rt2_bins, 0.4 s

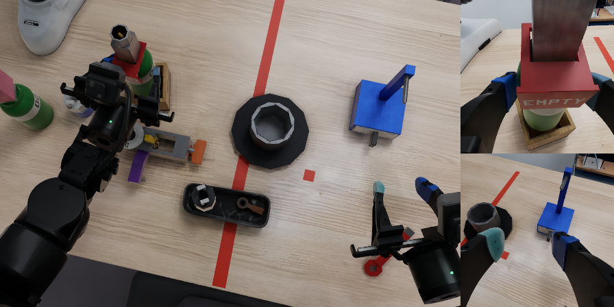R 245 -188 211, 83 30 -47, 33 -94 0, 47. L 368 206 136, 94 -7 -34, -7 -100 0, 54. Camera 128 11 821, 19 4 -98, 19 -98 0

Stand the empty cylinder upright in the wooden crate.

0 128 128 128 128 128 128 125 128 128 123 128 128 128 220
